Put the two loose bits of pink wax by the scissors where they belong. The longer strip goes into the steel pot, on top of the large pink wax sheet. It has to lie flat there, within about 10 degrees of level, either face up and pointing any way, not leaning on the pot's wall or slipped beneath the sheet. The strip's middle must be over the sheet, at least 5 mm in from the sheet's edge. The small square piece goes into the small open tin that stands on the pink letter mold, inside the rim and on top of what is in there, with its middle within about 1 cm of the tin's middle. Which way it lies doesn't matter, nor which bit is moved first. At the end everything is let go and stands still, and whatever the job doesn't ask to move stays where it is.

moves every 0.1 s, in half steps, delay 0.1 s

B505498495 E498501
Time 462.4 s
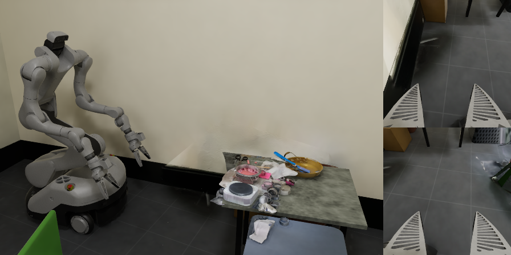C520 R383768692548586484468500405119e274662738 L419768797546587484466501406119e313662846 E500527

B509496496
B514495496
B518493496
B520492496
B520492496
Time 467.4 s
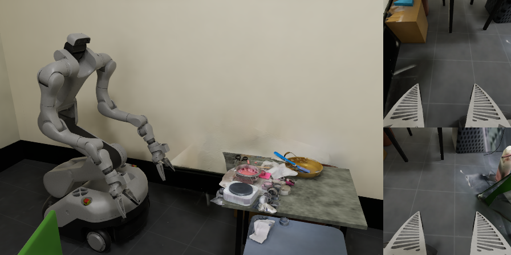C520 R418768644546586480459500409119e314662701 L465768746544587479457501410119e363662805 E500527

B521492496
B521492496
B521492496
B521491496
B521491496
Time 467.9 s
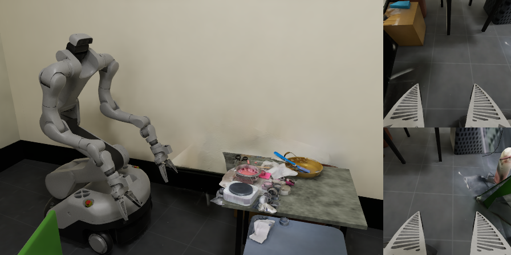C520 R422768639546586479458500409119e318662697 L469768740544587479456501410119e369662800 E500527

B521491496
B521492496
B521492496
B521492496
B521492496
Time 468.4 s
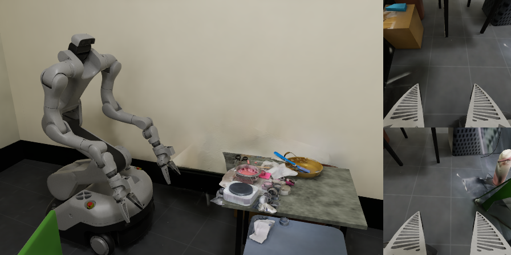C520 R425768634546586479457500410119e322662693 L474768734544587479455501410119e374662796 E500527

B521492496
B521492496
B521492496
B521492496
B521491496
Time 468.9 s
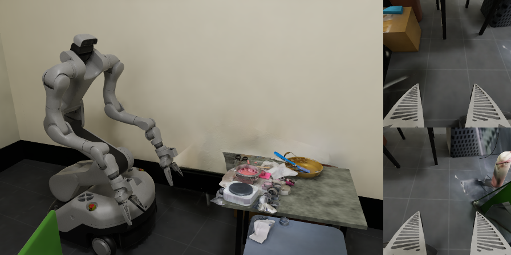C520 R429768629546586478457500410119e326662689 L478768729544587478454501411119e379662791 E500527

B521491496
B521491496
B521492496
B521492496
B521492496
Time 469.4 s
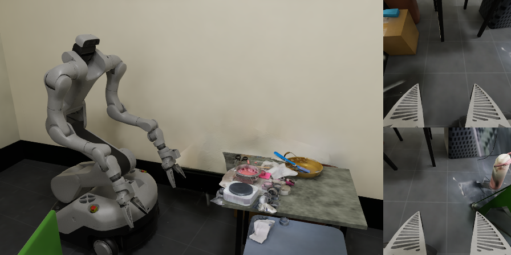C520 R432768623545586478456500410119e330662684 L482768723544587478454501411119e384662786 E500527

B521492496
B521492496
B521492496
B521492496
B521492496
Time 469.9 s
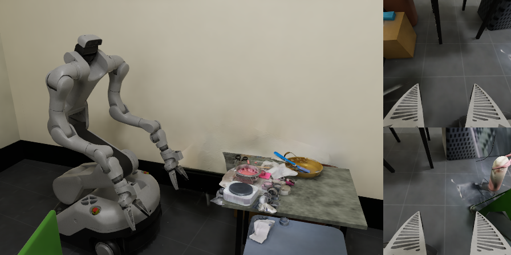C520 R435768618545586478455500411119e334662680 L487768717543587477453501412119e389662781 E500527

B521492496
B521492496
B521491496
B521491496
B521491496
